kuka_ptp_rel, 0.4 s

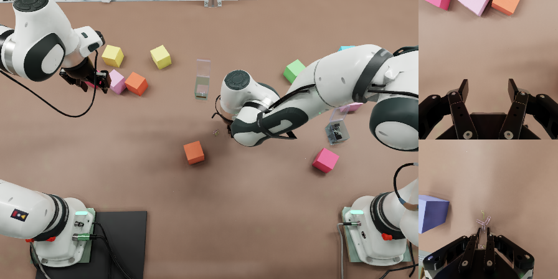R joints 45 30 9 -120 -9 151 142, 332 -54 14, 0 0 -100, -99 -15 0, 20. L joints -19 -22 -1 -148 0 127 -14, 380 391 241, 0 0 -100, -12 -99 0, 63. Camera -95 17 1036, 35 1 -94, 0 -100 -1

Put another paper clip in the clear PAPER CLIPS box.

R: PTP_REL {A1 -0.45, A2 -0.14, A3 0.40, A4 -0.23, A5 -0.40, A6 0.14, A7 -1.68}
R: GRIP(4.7)
L: GRIP(62.1)
